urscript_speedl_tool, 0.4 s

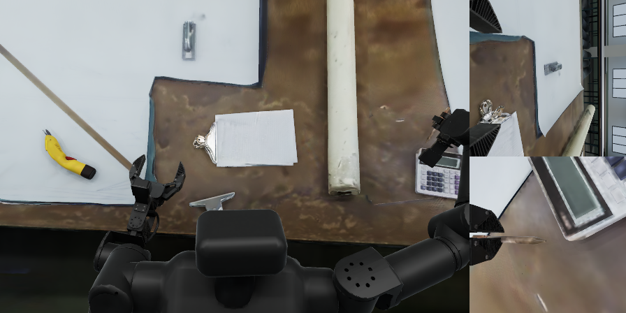R 662 1186 494, 31 85 41, -80 0 61, 8. L -217 1117 362, 18 29 94, 98 1 -19, 108. Camera 1255, -1 95 31, 100 1 0

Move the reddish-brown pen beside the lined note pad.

speedl(in_tool([0.038, 0.247, -0.123, -0.36, 0.04, -0.41]), a=5) # right
rq_move(255) # right
speedl(in_tool([0.000, 0.000, 0.000, 0.00, 0.00, 0.00]), a=5) # left
rq_move(0) # left
